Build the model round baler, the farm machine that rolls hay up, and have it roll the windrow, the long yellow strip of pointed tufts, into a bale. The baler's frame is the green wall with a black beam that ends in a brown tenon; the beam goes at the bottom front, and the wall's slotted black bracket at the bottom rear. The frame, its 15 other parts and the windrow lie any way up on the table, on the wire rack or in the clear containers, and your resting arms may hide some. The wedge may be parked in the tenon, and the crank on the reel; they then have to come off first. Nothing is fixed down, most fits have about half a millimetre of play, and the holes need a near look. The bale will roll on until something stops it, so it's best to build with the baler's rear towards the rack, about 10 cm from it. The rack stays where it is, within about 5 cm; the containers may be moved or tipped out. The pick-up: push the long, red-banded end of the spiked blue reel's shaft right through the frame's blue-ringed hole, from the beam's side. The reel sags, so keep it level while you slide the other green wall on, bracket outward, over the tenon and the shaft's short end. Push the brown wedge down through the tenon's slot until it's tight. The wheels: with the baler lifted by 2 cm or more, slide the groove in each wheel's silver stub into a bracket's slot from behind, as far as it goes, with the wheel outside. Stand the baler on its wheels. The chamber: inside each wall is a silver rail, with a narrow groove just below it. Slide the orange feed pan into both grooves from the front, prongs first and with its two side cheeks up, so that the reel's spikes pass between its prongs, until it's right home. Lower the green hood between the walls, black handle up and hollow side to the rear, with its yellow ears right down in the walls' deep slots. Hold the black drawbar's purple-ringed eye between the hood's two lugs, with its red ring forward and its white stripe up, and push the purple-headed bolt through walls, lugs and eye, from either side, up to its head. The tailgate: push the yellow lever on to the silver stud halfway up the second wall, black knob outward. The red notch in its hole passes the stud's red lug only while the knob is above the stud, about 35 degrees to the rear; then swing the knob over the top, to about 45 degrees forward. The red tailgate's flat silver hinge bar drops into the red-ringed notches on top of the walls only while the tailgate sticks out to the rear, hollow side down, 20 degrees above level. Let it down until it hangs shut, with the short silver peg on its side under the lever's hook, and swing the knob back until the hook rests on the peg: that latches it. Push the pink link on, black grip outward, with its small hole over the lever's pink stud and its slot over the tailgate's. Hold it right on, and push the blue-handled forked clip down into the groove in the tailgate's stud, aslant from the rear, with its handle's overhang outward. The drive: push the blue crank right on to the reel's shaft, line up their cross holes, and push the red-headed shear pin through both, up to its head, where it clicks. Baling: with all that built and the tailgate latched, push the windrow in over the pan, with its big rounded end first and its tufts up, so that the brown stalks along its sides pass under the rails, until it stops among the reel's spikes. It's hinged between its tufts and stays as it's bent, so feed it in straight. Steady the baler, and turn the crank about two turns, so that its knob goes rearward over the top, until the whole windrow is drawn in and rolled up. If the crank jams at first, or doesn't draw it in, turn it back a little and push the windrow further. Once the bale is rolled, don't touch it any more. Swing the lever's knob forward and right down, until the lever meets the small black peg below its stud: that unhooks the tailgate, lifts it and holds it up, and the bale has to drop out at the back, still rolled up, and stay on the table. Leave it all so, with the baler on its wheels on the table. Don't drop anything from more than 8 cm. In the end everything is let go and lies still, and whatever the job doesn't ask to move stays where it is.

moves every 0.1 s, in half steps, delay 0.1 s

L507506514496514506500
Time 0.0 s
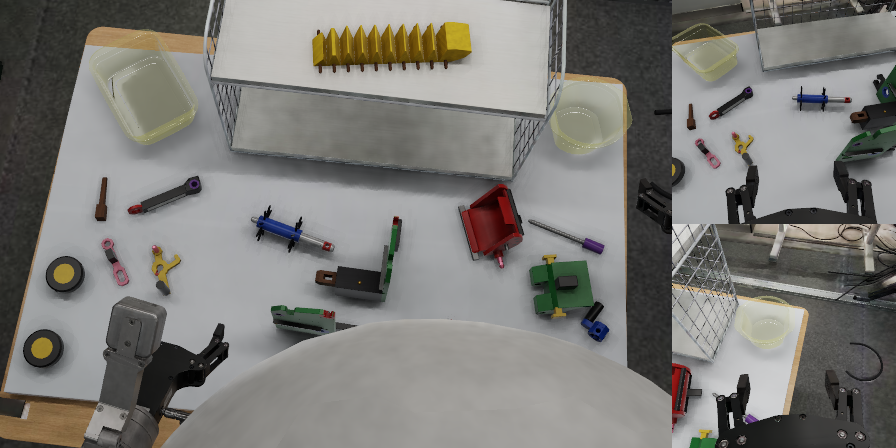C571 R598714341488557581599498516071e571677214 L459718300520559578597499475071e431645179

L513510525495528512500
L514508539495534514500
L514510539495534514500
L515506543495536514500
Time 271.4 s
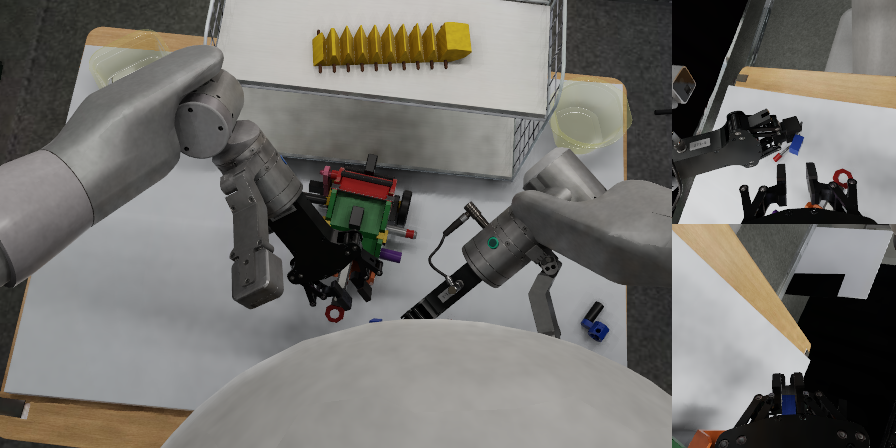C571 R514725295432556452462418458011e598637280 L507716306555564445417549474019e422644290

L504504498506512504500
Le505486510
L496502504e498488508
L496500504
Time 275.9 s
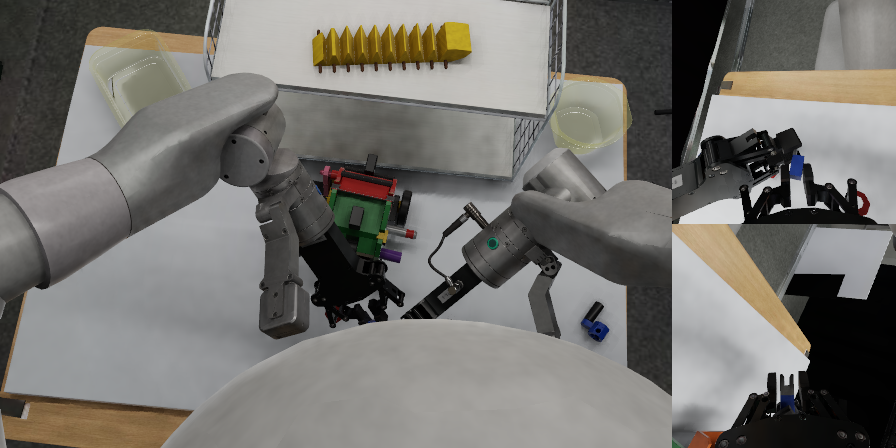C571 R514725295432556452462418458020e598636280 L512724300550567444415549482012e427645292

R521484513
R525484515
R529480518
R533476522
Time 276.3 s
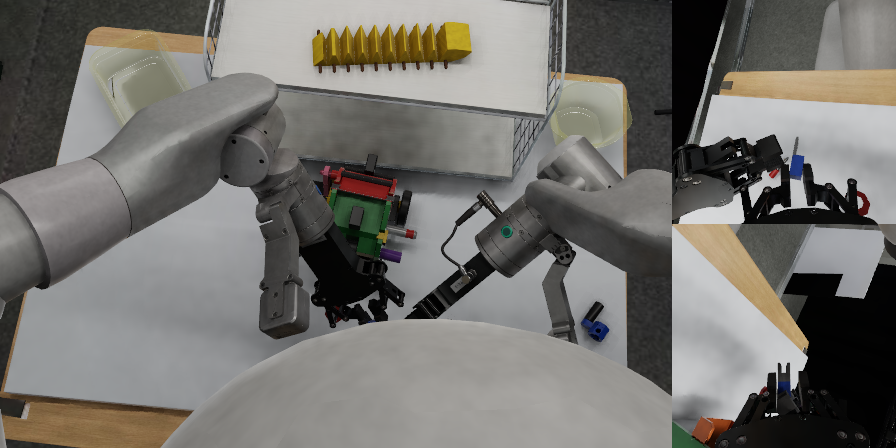C571 R517721297432555452463417458020e599634280 L512724300550567444415549482012e427645293

R523486517 L493492518506502506490
R510498507 L486486537513504509490
L479478555519504511490
L474480564521504511490
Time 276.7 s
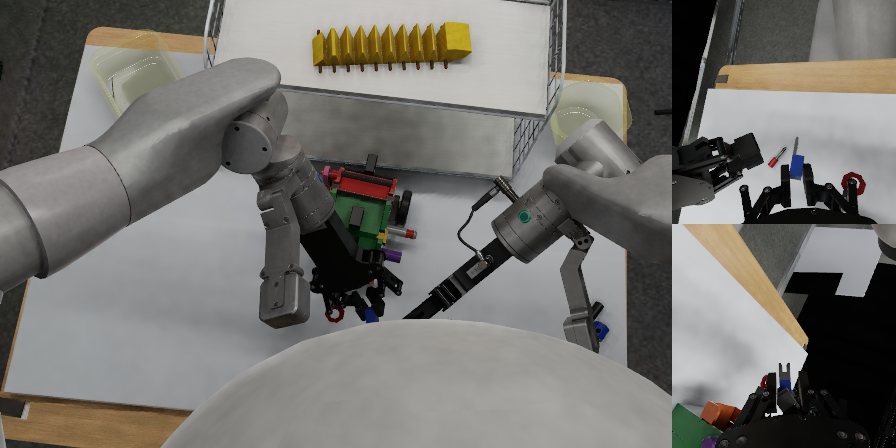C571 R521719300432556452462418458020e601632281 L511722305546572447412546487012e427643294

L475480560519504511490
R500498506492506498500 L475482560519504511490
R497492512486514499500 L472484568521506511490
R493492512484518499500 L472484568519504511490e509460521
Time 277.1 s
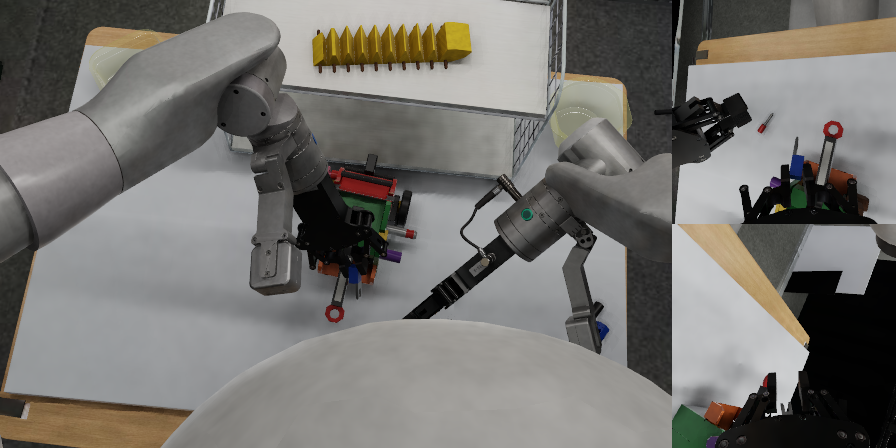C571 R521718300431554452460416462020e600632281 L505719317538581456409541496012e427637297

R495494514482518497500 L474484568519504511490e511458523
R497494516482518497500 L470486570521506513490
R495492516484518497500 L474486568519506511490
R495492514482518497500e494494506 L474490568519504511490
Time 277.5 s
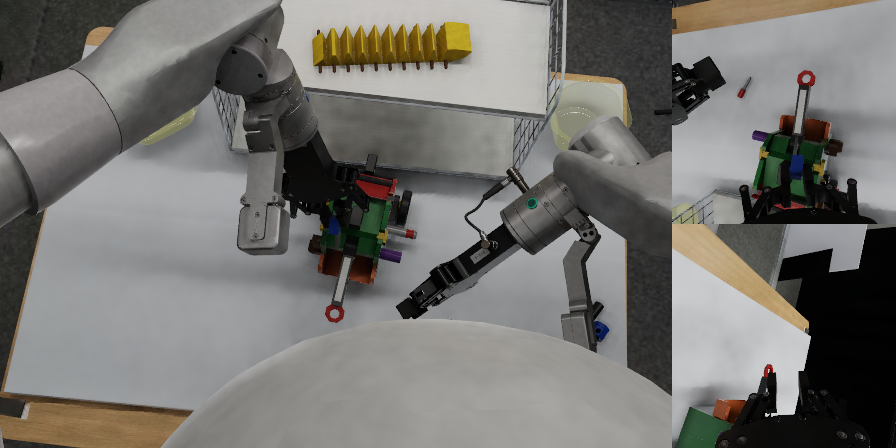C571 R520717303426550455455413479020e600633280 L500716330530589467406534504012e429631301

R497494516480520497500e492492508 L472494570523504513490
R501498516484516495500 L478494561521504511490
R497494518482518497500 L482496561521506513490e517480511
R495492522476524497500 L478502569527508516490e521480511
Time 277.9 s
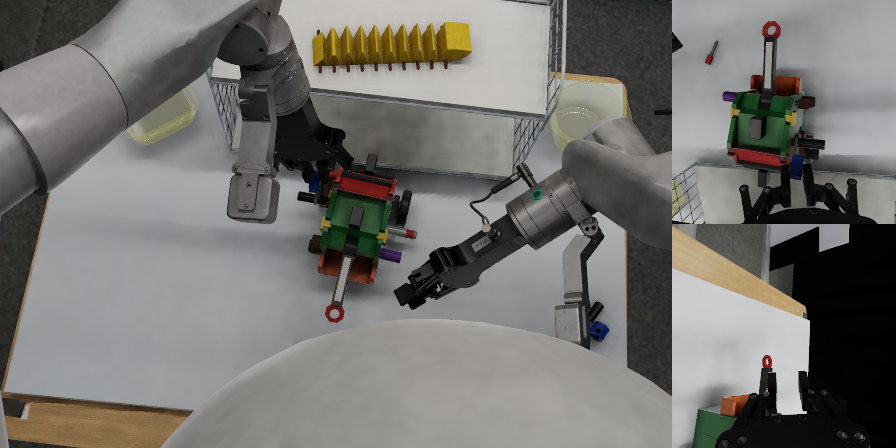C571 R520715307421545459451413498020e599633281 L495715343521596480404524512012e432628303

R497496514486516497500e494488508 L487502545519504511490
R499498512486516497500e495482512 L494512528517504509490
R499492520480520495500 L494522534525506515490
R499494522474524496505 L509532518525508515490
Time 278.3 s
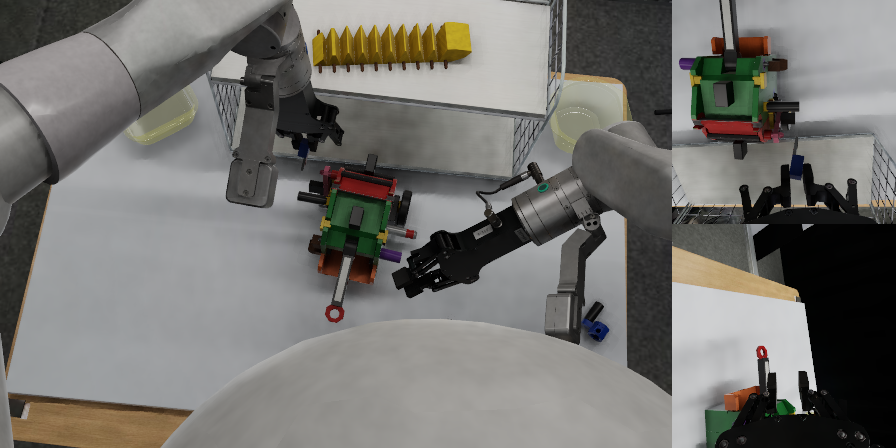C571 R519714310416541465451415517020e599632282 L492717354511599495403512519012e434626304

R499496522474524496505 L518538501523508515490
R501498522474524496505e491480515 L512524493512504507490
R499498522474524496500e489474519 L504508492
R499500522475524491500
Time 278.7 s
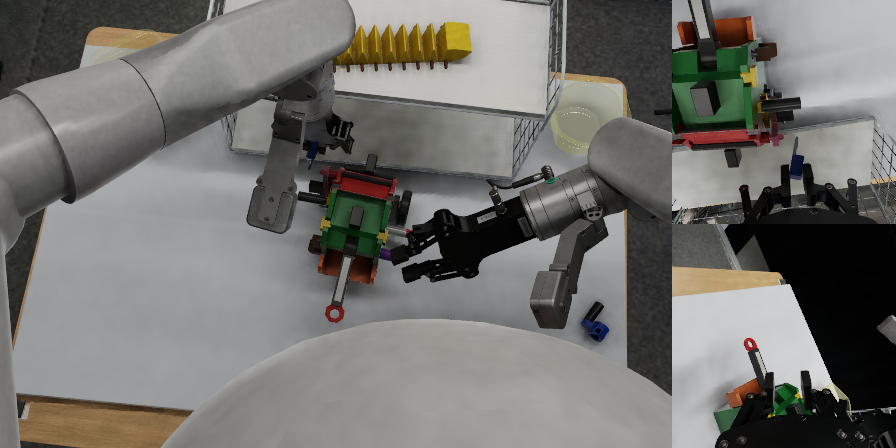C571 R519712315410536474456422544025e598630283 L494722355504600508403502524012e436628304

R499500520476524493500
R499500518476522493500
R497502518474522494500e504492500
R495502518474524496505e512496495
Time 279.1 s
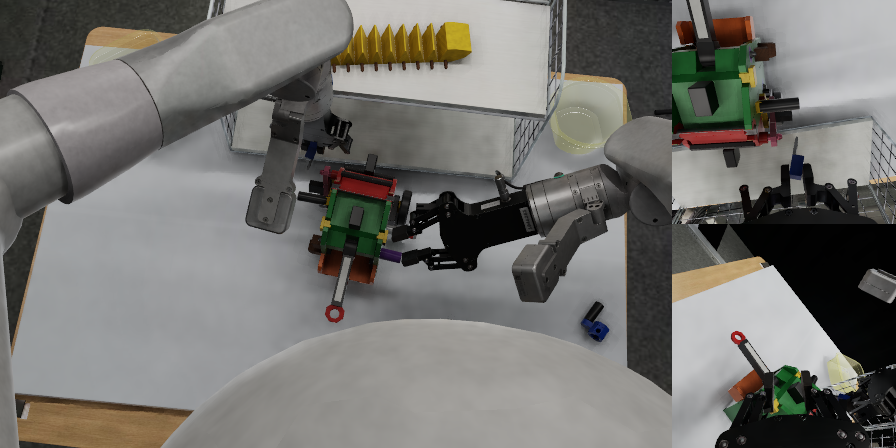C571 R519712321408537485463434565025e596625286 L494722355504600508403502524012e436628304

R495500518474528498505
R497508512474524496500
R495504516474524496500e518498491
R493508514474524494500e525508483
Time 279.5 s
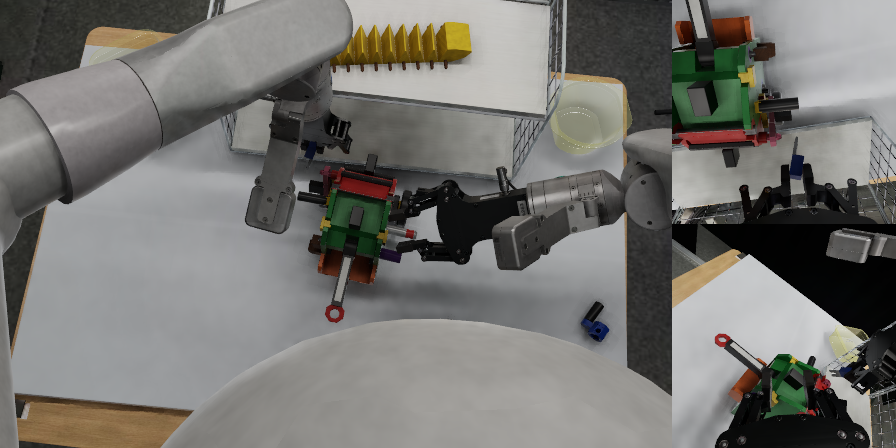C571 R518713325407537496476449583029e597624286 L494722355504600508403502523012e436628304

R495506514474526498500 Le506492504
R493508512474526498500 Le506492504
R489510511474526498500
R488512509474526496500e527516476
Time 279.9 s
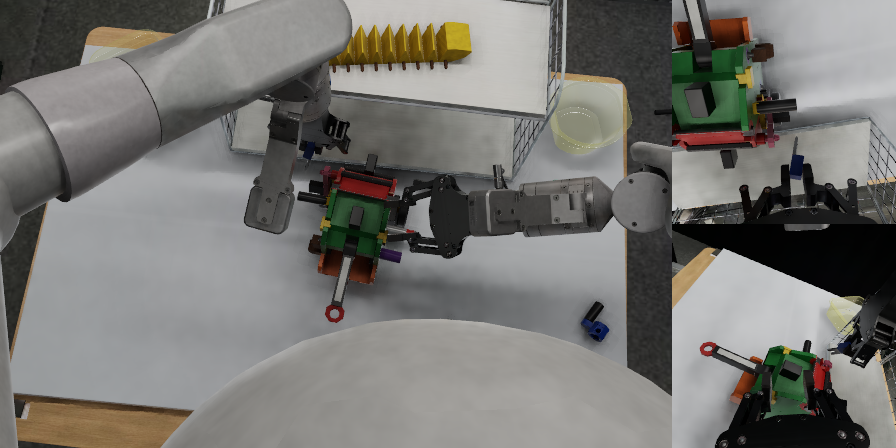C571 R516714329409540506492467594029e601625283 L493722355503600508403501523012e436627304

R490514509472526496500e528522472
R490512507474526500500
R488514503478520499500
R488508501482516499500
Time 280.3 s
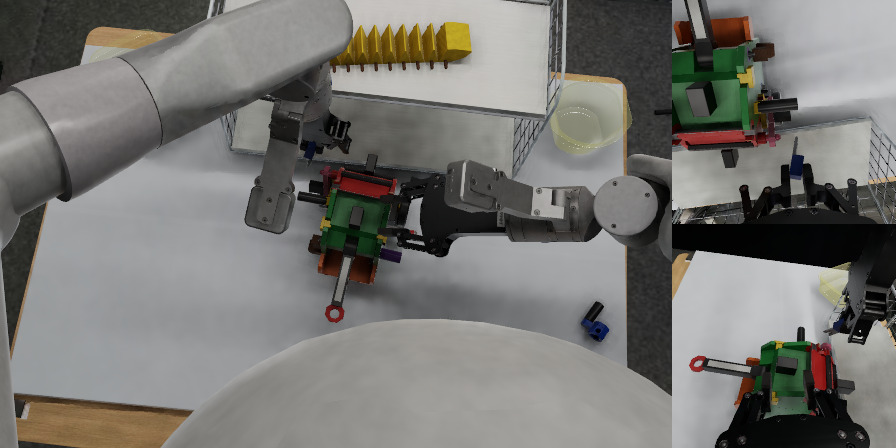C571 R515718331412545515509484598029e604627280 L493722355504600508403502523012e436627304

R490508501486512499500
R490506501488512499500
R490508503488512499500e504510494
R488508499488512499500e504512492
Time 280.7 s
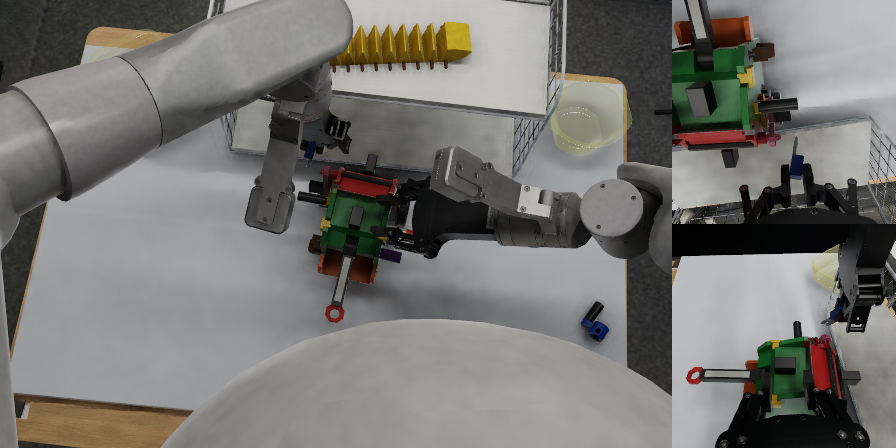C571 R513720332414548519518494598029e604627280 L493722355504600508403502523012e436627304

R492508498490510501500
R496502498494504500500
hold
hold
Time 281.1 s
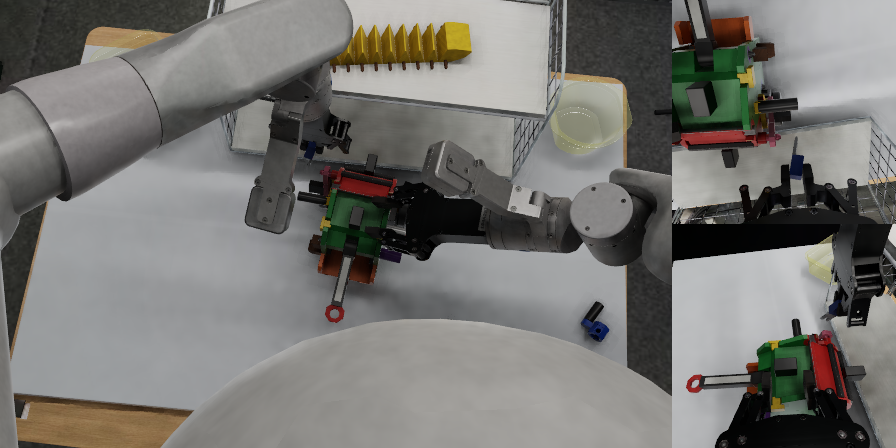C571 R512721332416550521523499597029e605628279 L493722355504600508403502523012e436627304

R496498498
R496498498
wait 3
R490504503 L502500500498494494490
R482510505502500502500 L504500500497490488490
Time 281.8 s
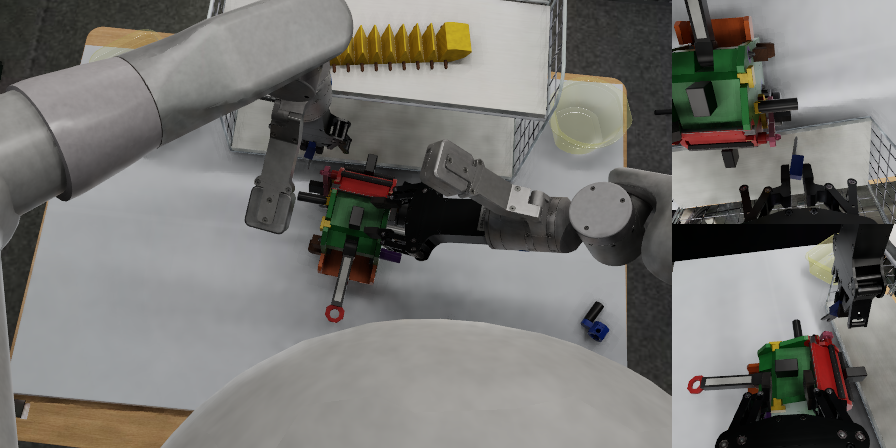C571 R512721332416550520523500597029e605629279 L494722355504600508403503523012e436627304

R486508503 L498500502500492492490
R488510501 L498502500500494494490
R488508505 L502502498498494494490
R486508503 L498502498498494494490
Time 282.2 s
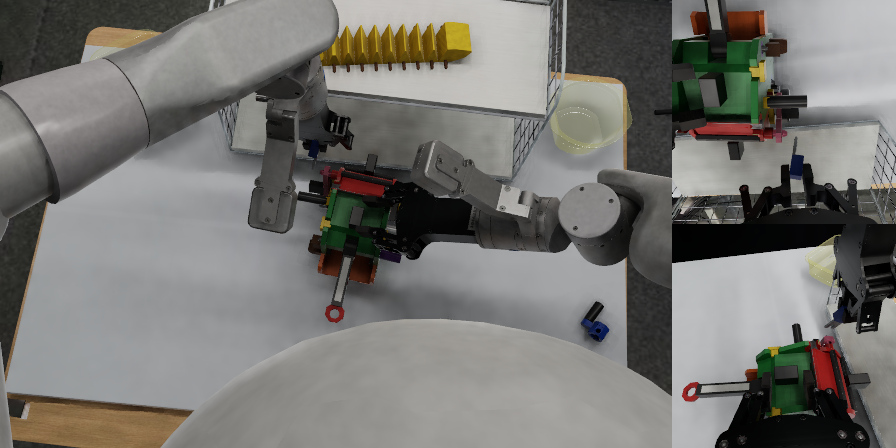C571 R509722333415549521523499597029e603630280 L495722355510599507402508518012e433628303

R488508503 L498502500498494494490
R492506502 L498502500500496496490
R490506503 L500502500500494494490
R490508503 L500502498497492490490
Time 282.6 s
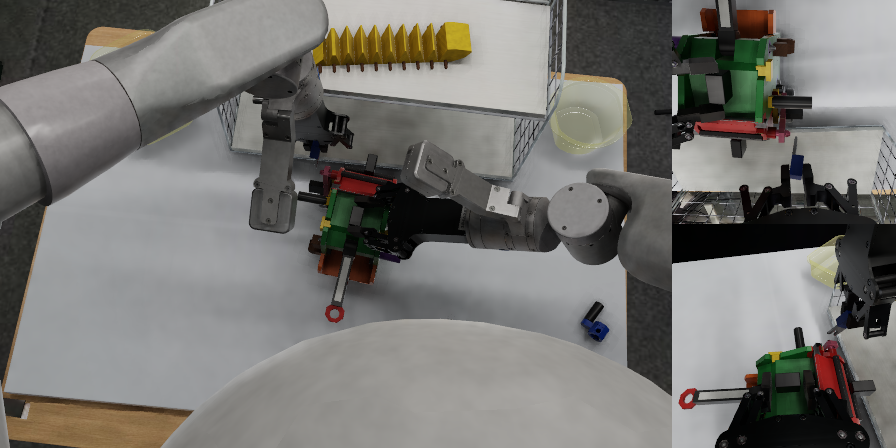C571 R507723333415549521523499597029e601631281 L495722355514599507402512514012e432628303

R490508503 L500502498497492490490
R494504502500500500480 L498502500498494496490
R498502502500500500480
R500502500500500500486
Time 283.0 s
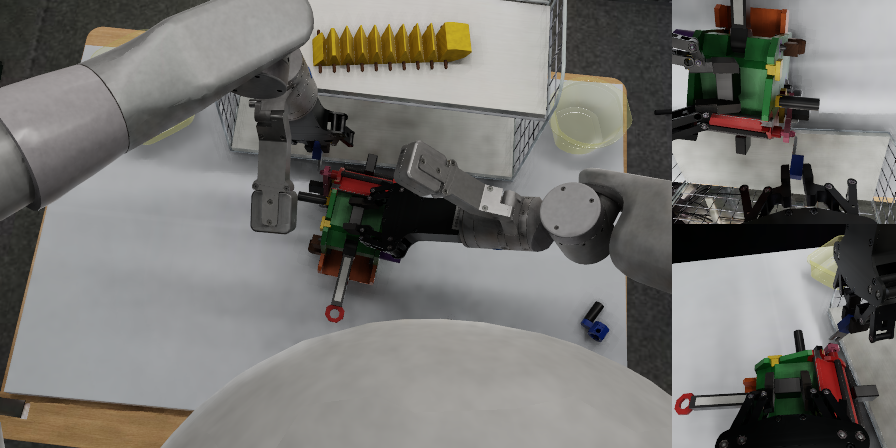C571 R506724334415549521523499597024e600632281 L495722355518598506402517510011e430629302

R500502500500500500487
R500502500500500500487
R500502500500500500487
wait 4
L504502498502502500490
L510502495
L510500495
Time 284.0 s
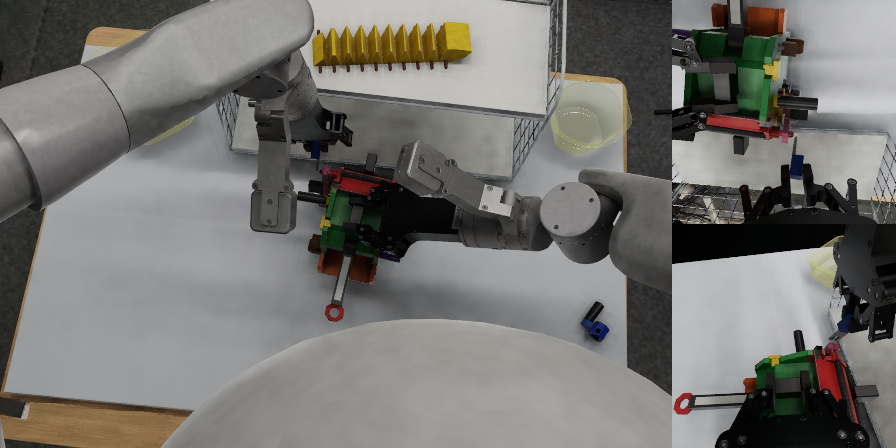C571 R505724334415549521523499597023e600632281 L495722355518598507402517510011e430629302

L508500498
L508500498
L506500498
hold
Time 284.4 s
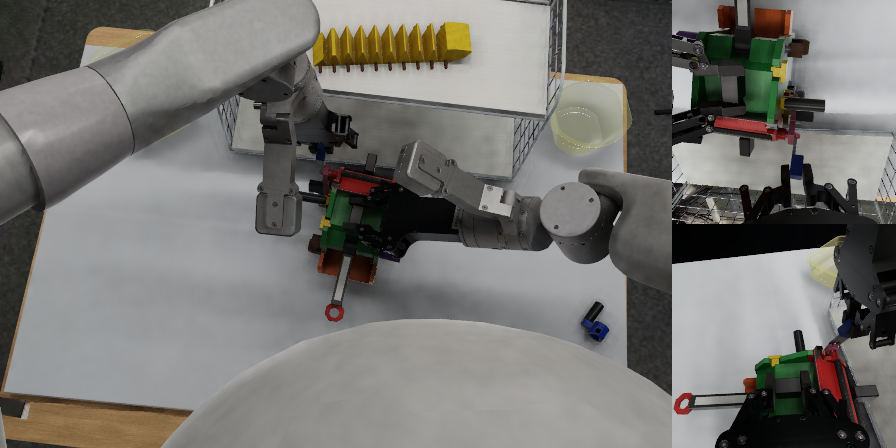C571 R505724334415549521523499597023e600632281 L496722354518598507402517511011e431629302

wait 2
L502502498502502500490
hold
L500504498
L500504498502502500490
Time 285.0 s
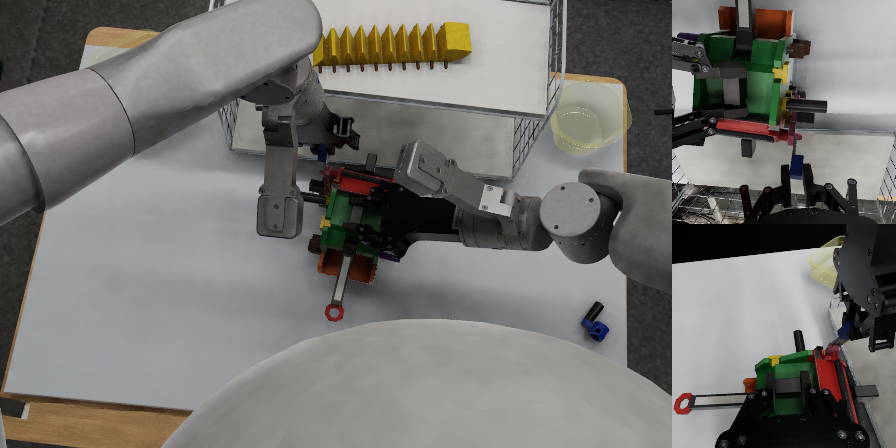C571 R505724334415549521523499597023e600632281 L497723354518598507402517511011e431629302

L500506496
L500506496
L500506498
L498506498
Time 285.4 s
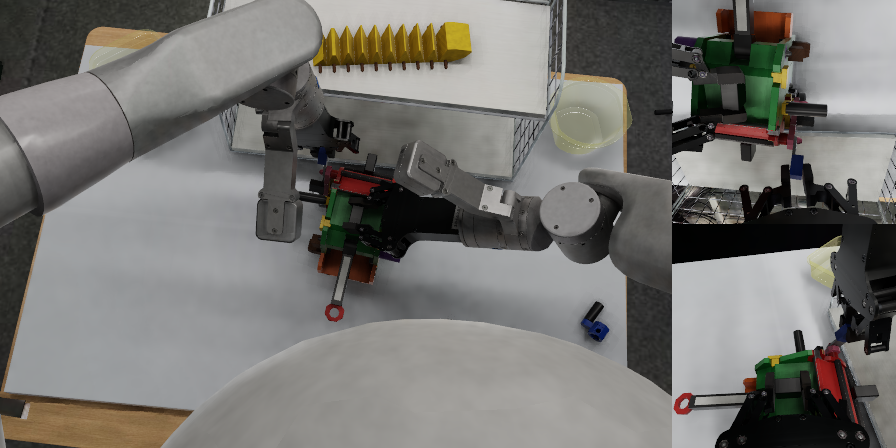C571 R505724334415549521523499597023e600632281 L497724354518598508402517512011e430630301

L500504498
hold
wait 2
L500502500
L500504500
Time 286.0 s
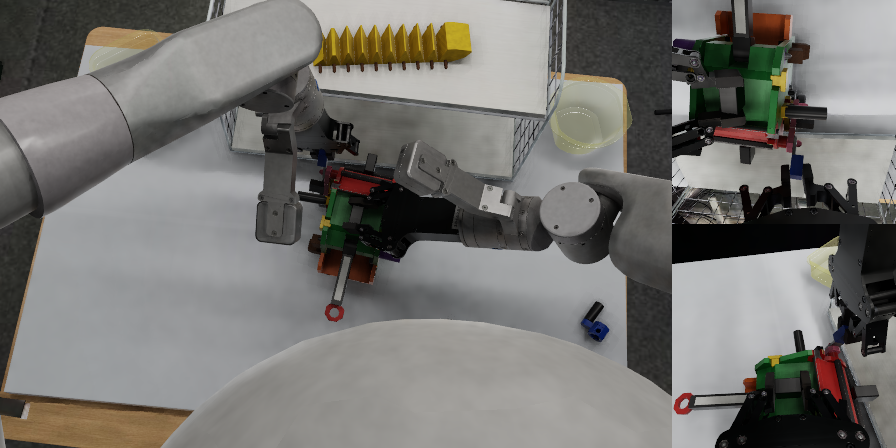C571 R505724334415549521523499597023e600632281 L497724353518598508402517512011e430630301

L498506500
L498506500
L500504500
hold
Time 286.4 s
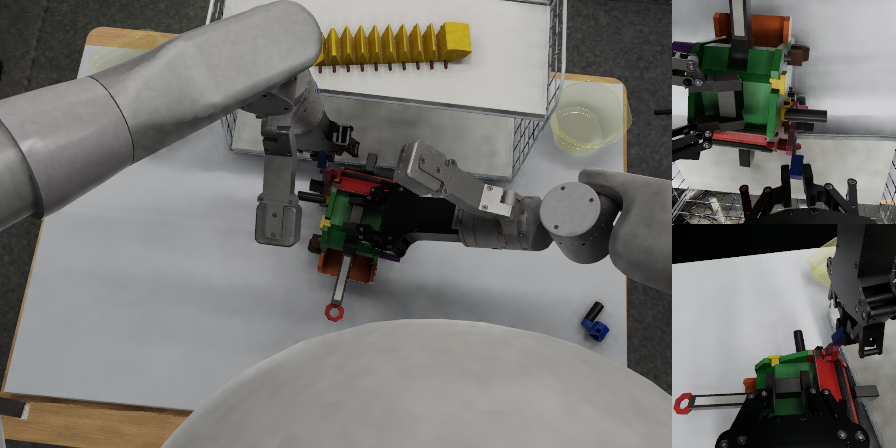C571 R505724334415549521523499597023e600632281 L497725353518598508402517513011e430630301

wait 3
L500500500
L500498500
L500498500500500500514
L500498500500500500509
L500498500500500500506
hold
hold
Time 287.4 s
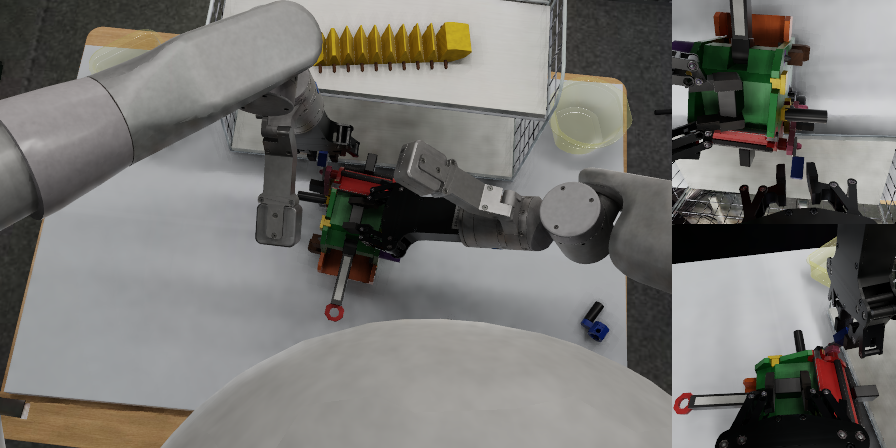C571 R505724334415549521523499597023e600632281 L497725353518598508402517512020e430630301

hold
L500492500
L498486500
L496474500
L496468500
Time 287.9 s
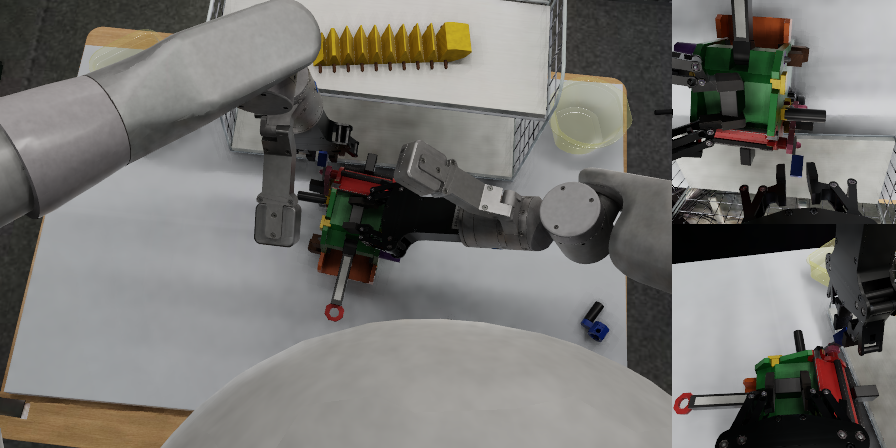C571 R505724334415549521523499597023e599632281 L496723352518598508402517512020e429629301

R500500500500500500514 L498478502
R500500500500500500508 L500492502
R500498500500500500505
R498496504
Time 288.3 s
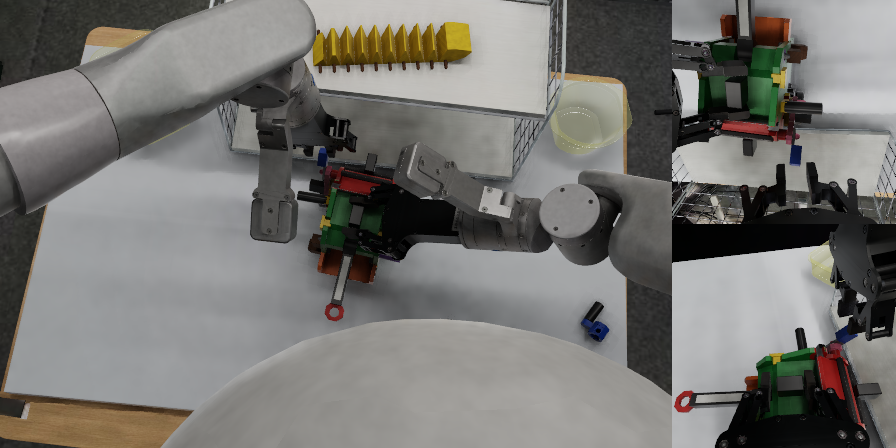C571 R506725333415549520523499597031e600632281 L496720352518598508402517512020e428628301

R498496504
R500496502
R510490501
R520486497
R532482494
R536480492
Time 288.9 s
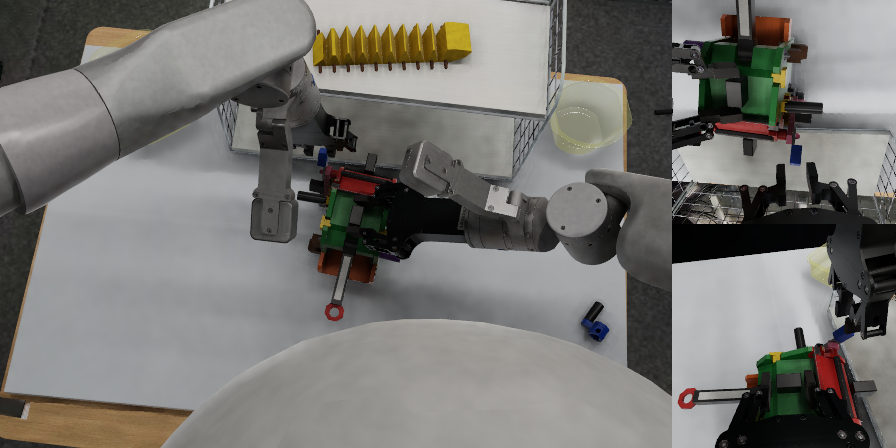C571 R508723333415549520523499597031e602631280 L496720353518598508402517512020e428628301

R542476494
R548474491
R554490491502492494500 L505498484512502501500
R558506491505482488500 L512496467524502501500
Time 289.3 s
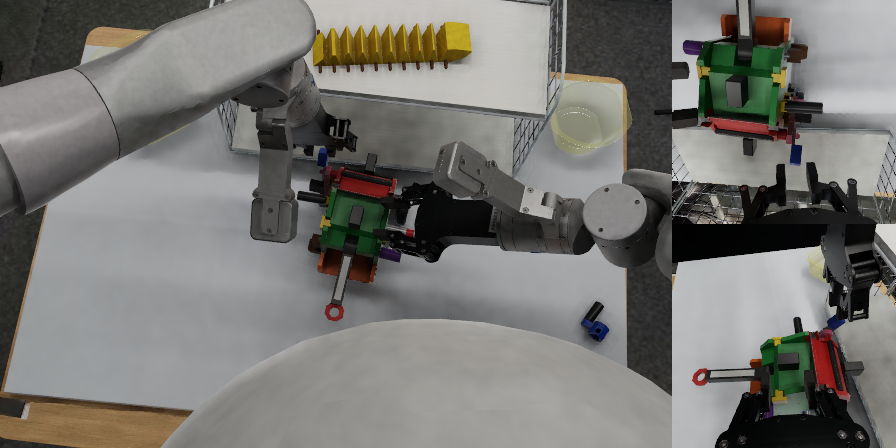C571 R516719330415550519522499598031e607627277 L496719353518598510402516513020e427628301

R566514492507478484500e515490489 L517498447524502501500
R572516492507478482500e517490487 L514498439524502501500
R558512497505486486500 L511498451518504501500
R558510495505484486500 L511498451516504501506
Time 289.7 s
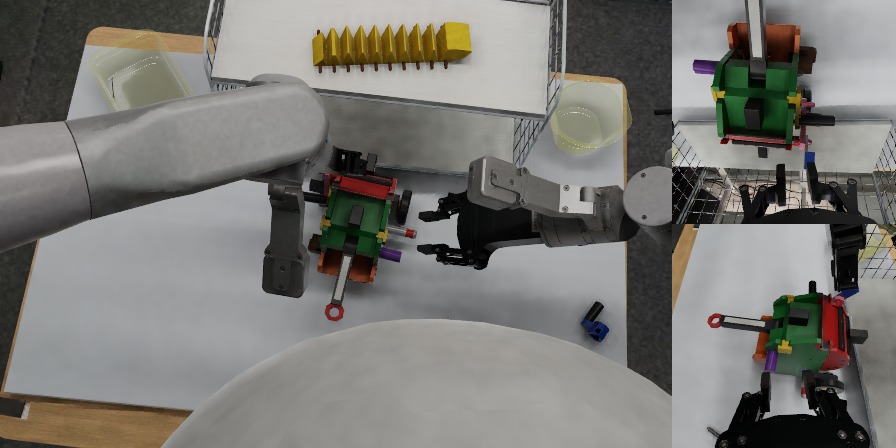C571 R529722327420559508505493600031e610624276 L499718343517594529402513517020e419629297

R568512490505478484500 L513494453522502501506
R564510496505482486500 L513498449518502499505
R562510494507484486492 L511500453516502501500
R569512488507480484492e513496487 L512500457520502501500
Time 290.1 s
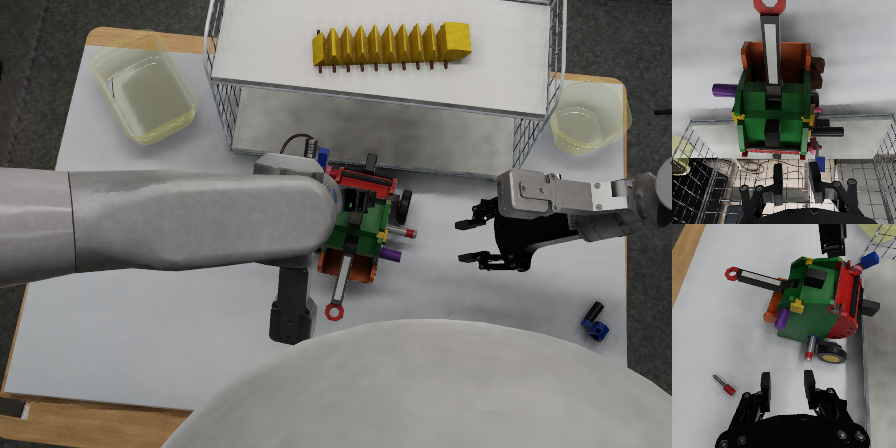C571 R539725325425566499491491599030e611622276 L501716337517589542402510519025e417631295

R566510490505482486495e513500487 L514502457518504501500
R564510494505484486495 L514508461518504501500
R567514488505480484500 L514508471522502501500
R562510492505482486500 L512512471516502501500
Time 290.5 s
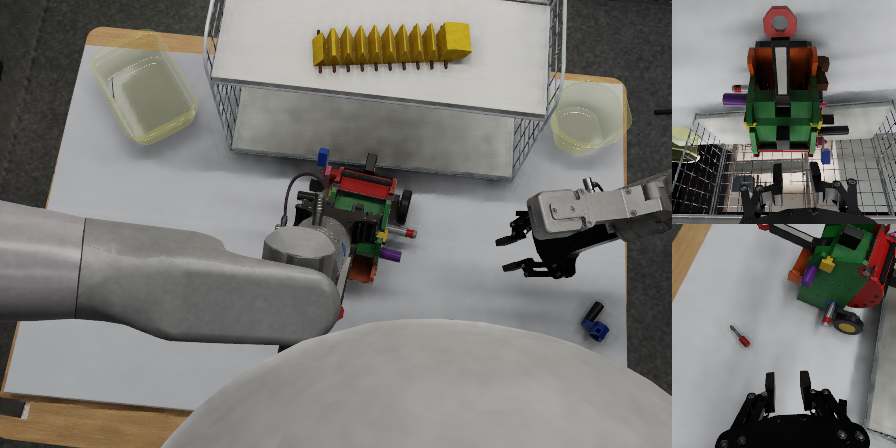C571 R553727322434575492475489596022e613621274 L503715331517581556403505522025e418635294

R564512490505482486500 L511518485518502501500
R569514488505478482500 L510522501524502501500
R558512491503482486500e508504492 L506526500516502501500
R556512493505480486500e507506490 L502516496
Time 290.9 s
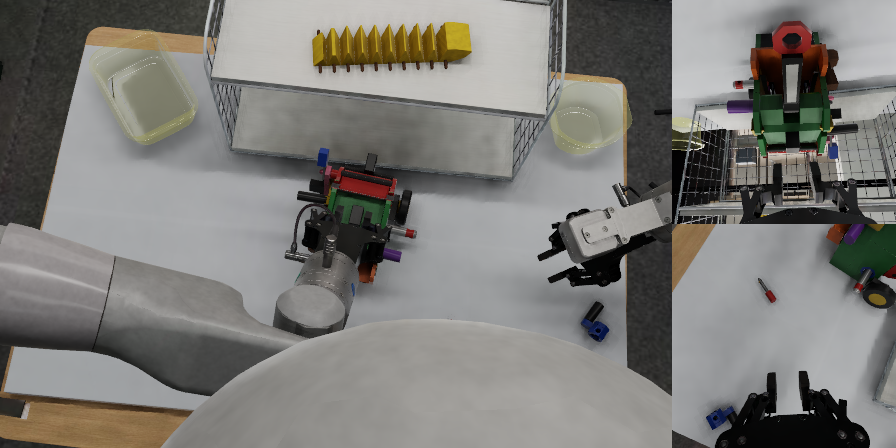C571 R566730319445582485460489591021e613619274 L506718330518572567403502524025e422639293

R563518486507476482500 L500506498
R545512489503484488500
R536510494503484488500
R542516492505480484500
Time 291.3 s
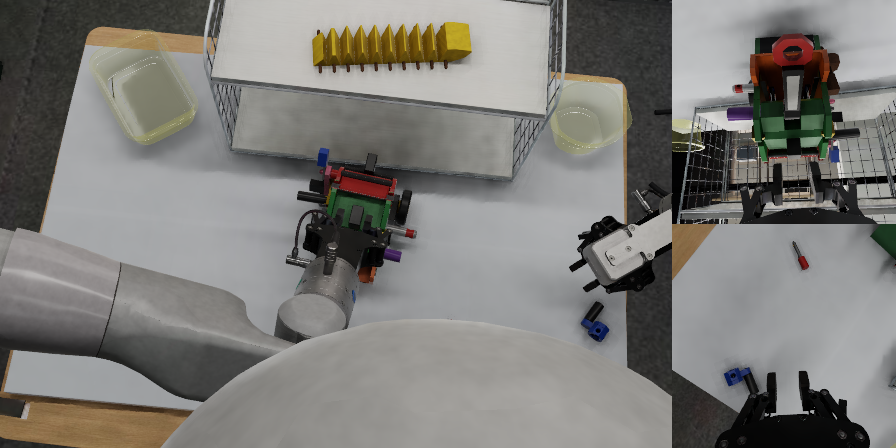C571 R576733317457588481446492584021e614619273 L506719330518571568403501524025e422640293

R532512494505482488500
R522512493505482490500e502504496
R518514493503482488500e502508496 Le506492508
R514514491503486490500 Le507492510
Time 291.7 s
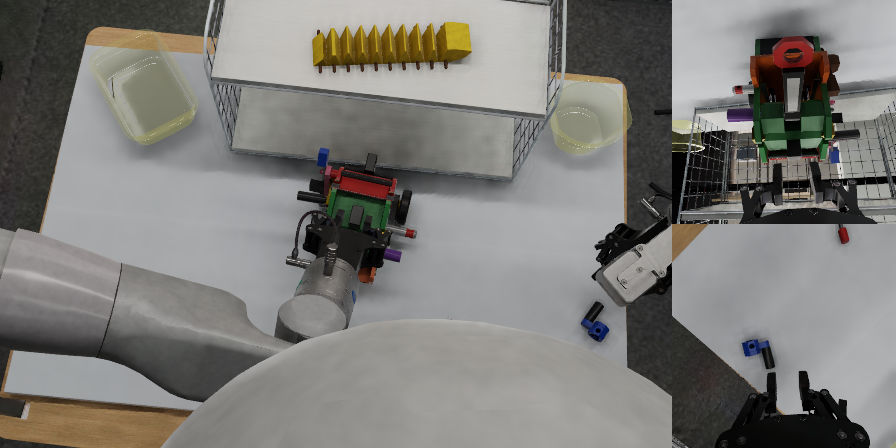C571 R583736316469593479434495575021e614619274 L506719330517571568403501524025e423640293

R512512493502488492500
R506510494502490492500
R506512496504490492500
R502512496504488492500
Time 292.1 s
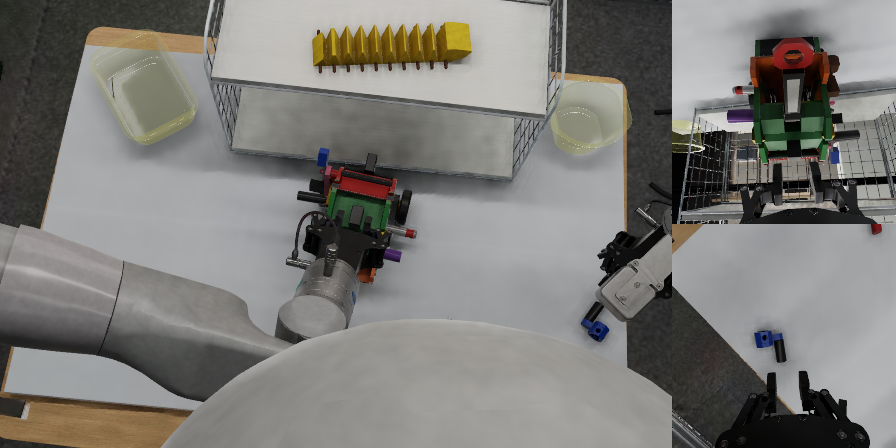C571 R586739315477595478428499569021e613619274 L506719330517571568403501524025e423640294

R502510498502488492500
R498510498502488494500
R500508498502492494500
R498504498
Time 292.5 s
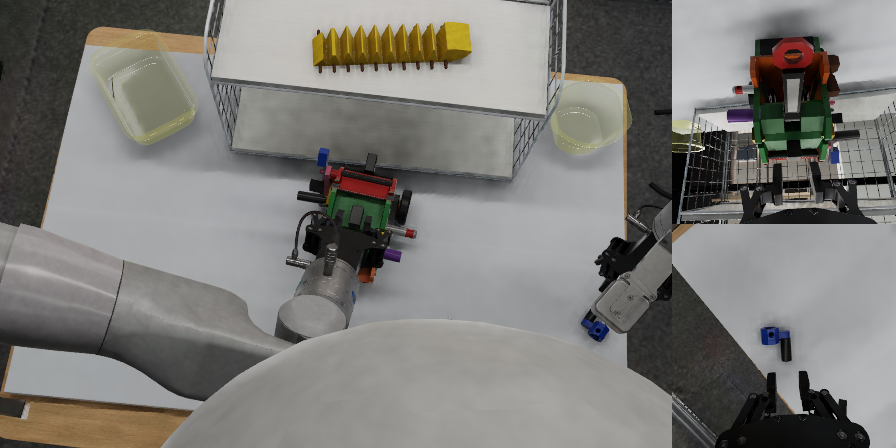C571 R587741314484596478423502563021e612620275 L506719330517571568403501524025e423639294

Re504506494 Le506494506
Re504506494 Le506494506
hold
hold
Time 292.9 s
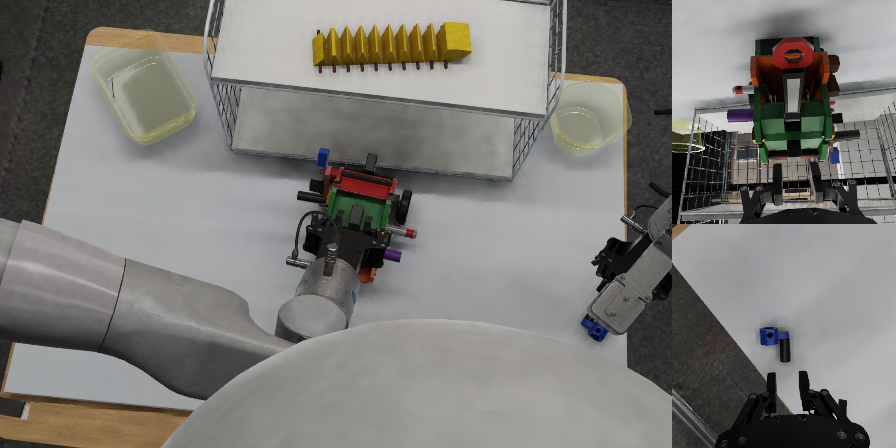C571 R586741314486597478422502562021e612620275 L506719330517571568403501524025e424639295

hold
hold
R498514498 L502508506
R496528494500498502500 L505514514
R493540490 L505520518
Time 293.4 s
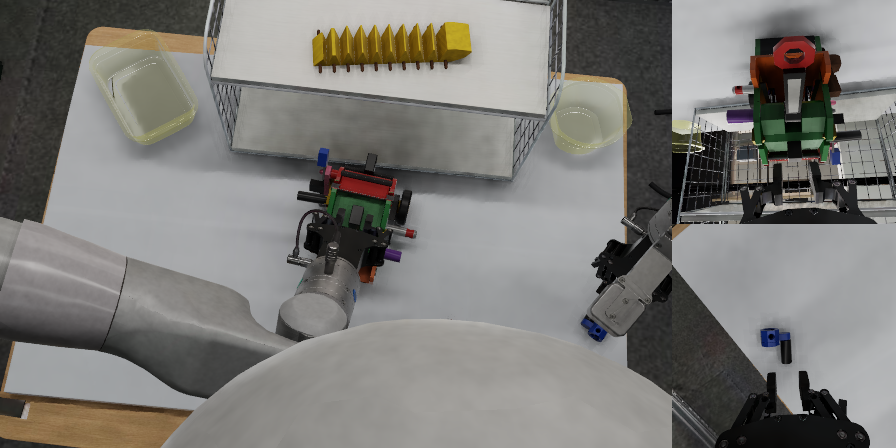C571 R586743314485597479422502563021e612621275 L506720331518571568403501524025e424639295

R491544488 L505522518
R491542488500498500500 L503518516
R491540488 L503514512
R493534490 L502508506500500502475
